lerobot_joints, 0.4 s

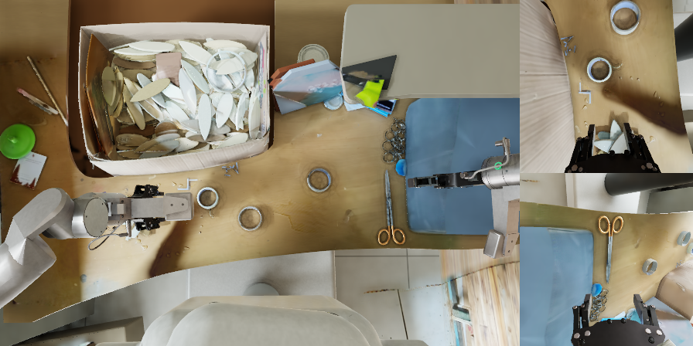R joints 102 94 -123 -105 -77 -65 -8, 287 -335 104, 5 48 -88, -6 88 47, 68. L joints 16 73 14 -136 4 41 -56, 244 212 65, 12 -28 -95, -99 -5 -11, 45. Camera 152 1 988, 17 0 -98, 0 -100 0
{"right_j1.pos": 101.9, "right_j2.pos": 94.3, "right_j3.pos": -122.6, "right_j4.pos": -105.0, "right_j5.pos": -76.5, "right_j6.pos": -64.7, "right_j7.pos": -8.4, "right_grip.pos": 96, "left_j1.pos": 16.4, "left_j2.pos": 72.7, "left_j3.pos": 14.3, "left_j4.pos": -135.7, "left_j5.pos": 4.2, "left_j6.pos": 41.4, "left_j7.pos": -55.7, "left_grip.pos": 64}

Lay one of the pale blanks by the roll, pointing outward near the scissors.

{"right_j1.pos": 102.3, "right_j2.pos": 94.4, "right_j3.pos": -122.0, "right_j4.pos": -100.9, "right_j5.pos": -85.1, "right_j6.pos": -66.7, "right_j7.pos": -20.2, "right_grip.pos": 100, "left_j1.pos": -2.0, "left_j2.pos": 70.8, "left_j3.pos": 30.9, "left_j4.pos": -136.1, "left_j5.pos": 21.7, "left_j6.pos": 42.5, "left_j7.pos": -72.5, "left_grip.pos": 63}
